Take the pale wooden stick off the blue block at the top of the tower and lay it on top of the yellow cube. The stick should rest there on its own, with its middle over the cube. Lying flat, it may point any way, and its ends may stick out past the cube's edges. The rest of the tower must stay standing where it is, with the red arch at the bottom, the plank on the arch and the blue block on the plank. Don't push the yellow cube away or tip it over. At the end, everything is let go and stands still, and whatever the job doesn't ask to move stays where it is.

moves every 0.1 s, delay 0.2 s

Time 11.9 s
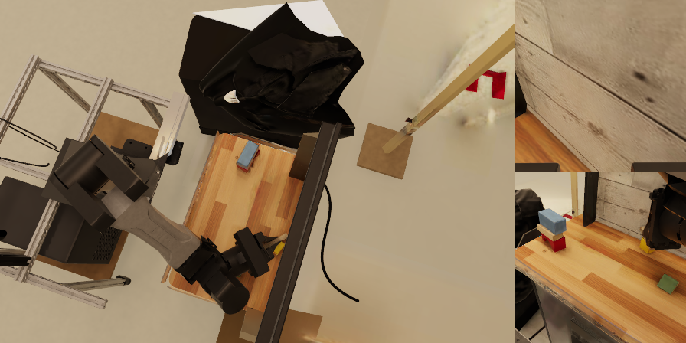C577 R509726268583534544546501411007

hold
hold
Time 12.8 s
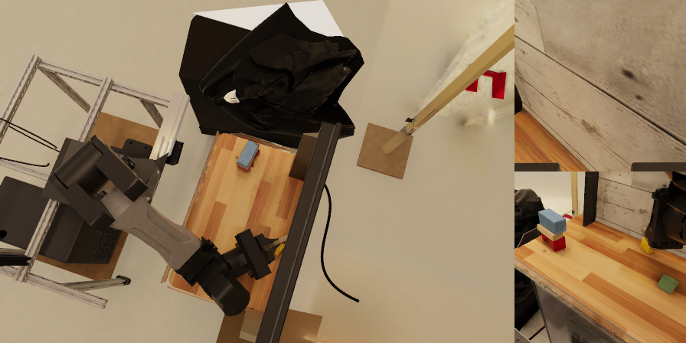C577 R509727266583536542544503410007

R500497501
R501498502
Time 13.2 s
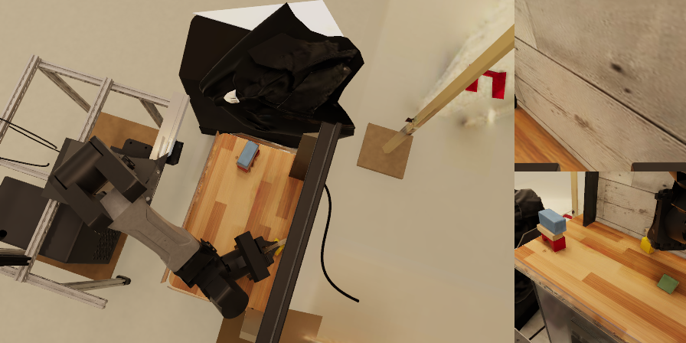C577 R509727265584536541544502410007

R500500503
R500500503
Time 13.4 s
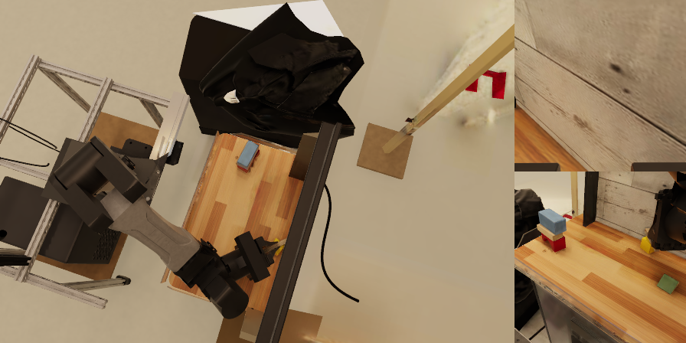C577 R509727265584536541544502410007

R500500503
R500500503
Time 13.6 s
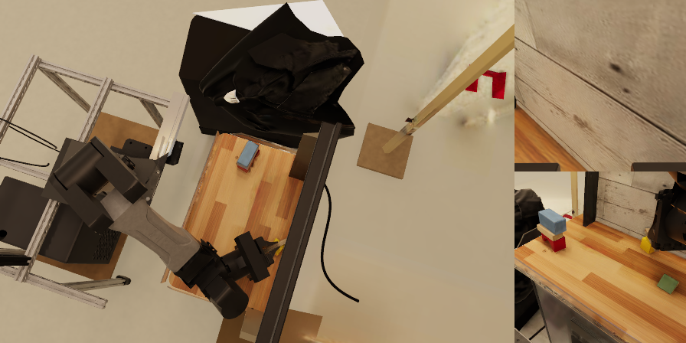C577 R509727265584536542544502410007

R500499503
R500500503
R500500503
R500500503
R500498503
R499496503500499499493
R499497503
R498497504
R498497504
R498497504
R498497504
R498497504
R498497504
R498497504
R498497504
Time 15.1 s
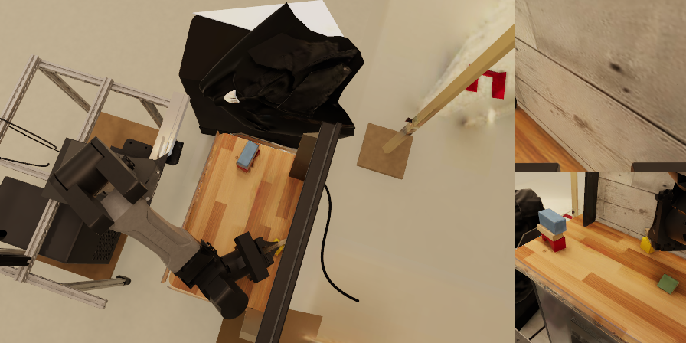C577 R509727265584535542544501410007

R498497503
R499497502
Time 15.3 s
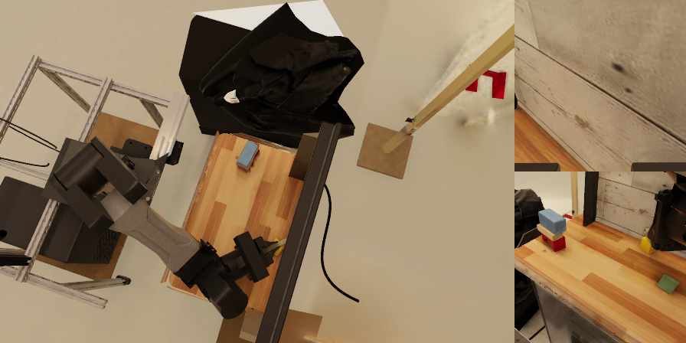C577 R508727266584535542544501410007

R500497501
R500498501
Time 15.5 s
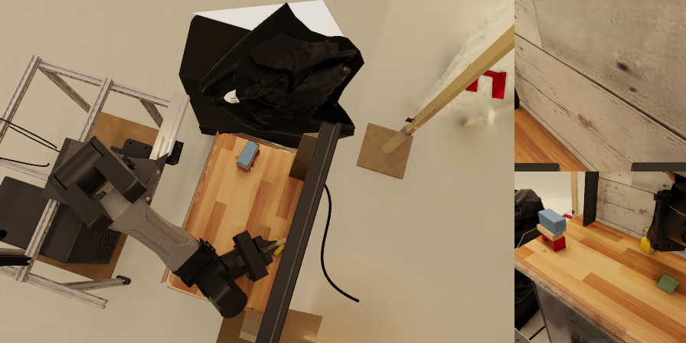C577 R508727266584535542544501410007

hold
hold
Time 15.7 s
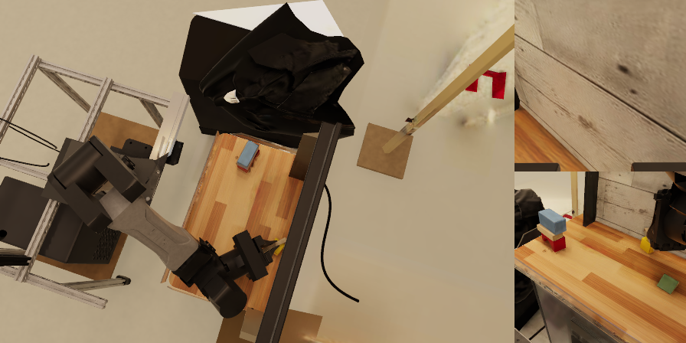C577 R508726266584535542544501410007

hold
R500500501500500500516
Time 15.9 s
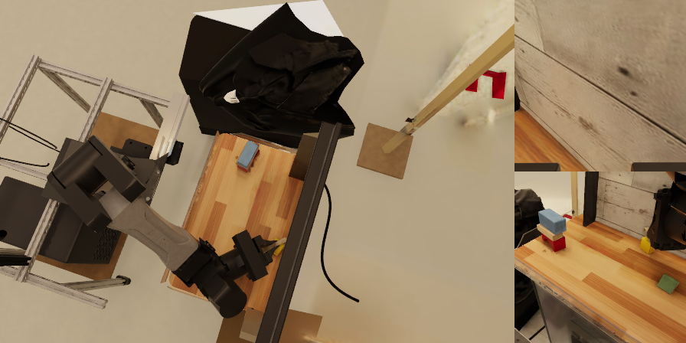C577 R508726266584535542545501410007

R500500500500500500516
R499500500500500500515
hold
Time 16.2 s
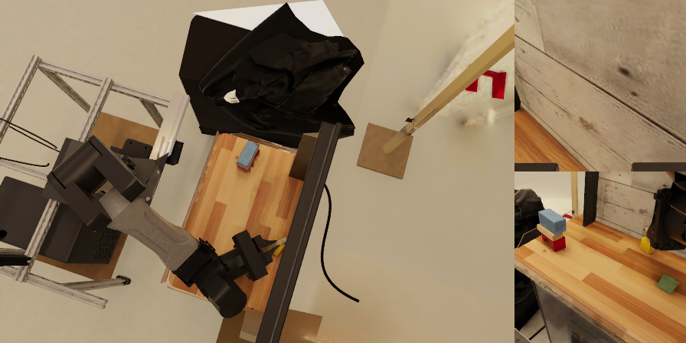C577 R508726266584535542545501410026

hold
hold
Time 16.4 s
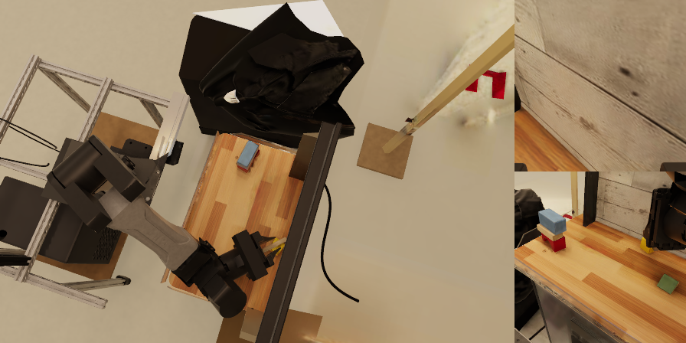C577 R508726266584535542545501411023

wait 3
R500493500499500499500
R500486500497500497500
R499475501495500494500
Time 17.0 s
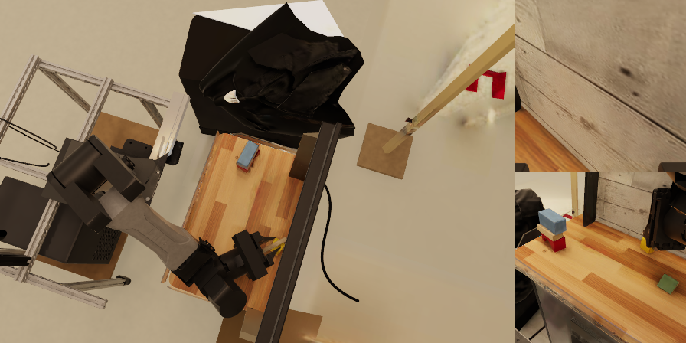C577 R508726266584535542545501411023

R498469503493500493500
R485467513492500492500
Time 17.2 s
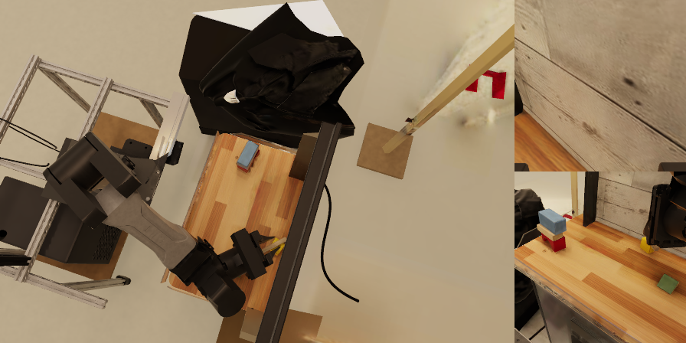C577 R508722267585534541545497411023

R474468522492501492500
R479480518495501495500
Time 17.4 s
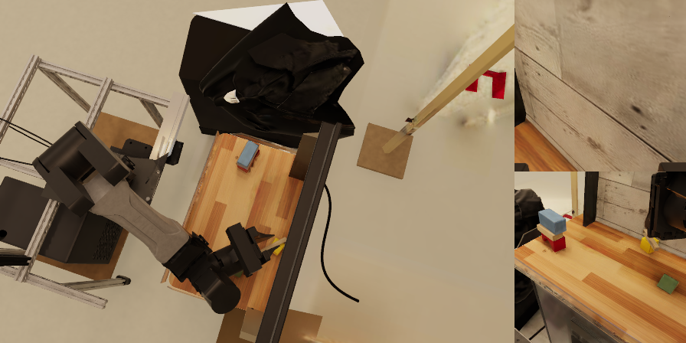C577 R506716268586531540544491411023

R491492506498501497500
R498502498
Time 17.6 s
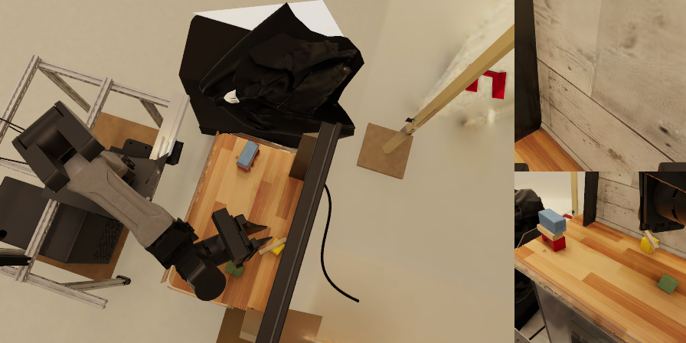C577 R501710273588529539544484412023

R499506498
R500504497
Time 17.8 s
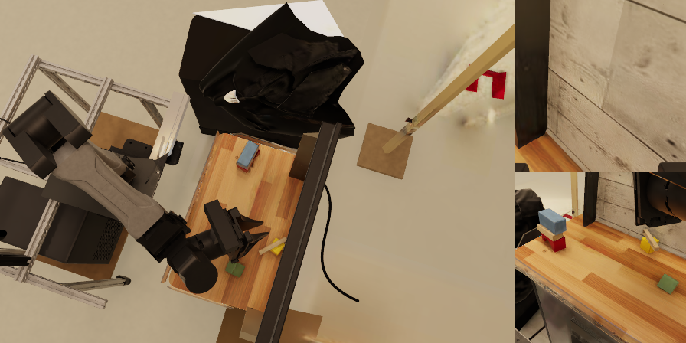C577 R501710273588529539544484412023

R500504496
R500504497
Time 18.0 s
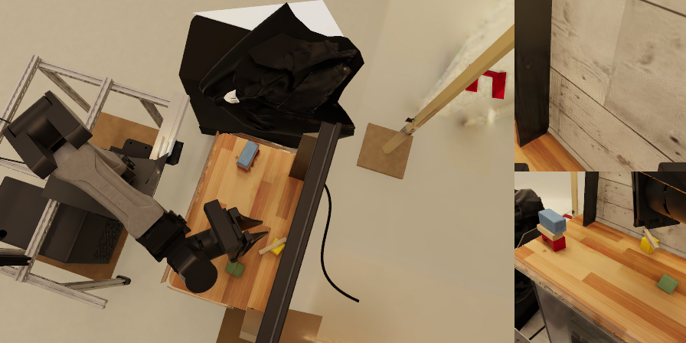C577 R501710273588528539544484412023

R500504498
R500505499
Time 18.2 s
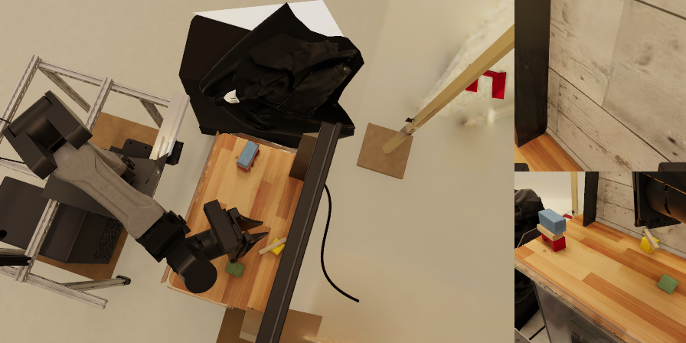C577 R501710273588528538543483412023

R500504499
R500502500
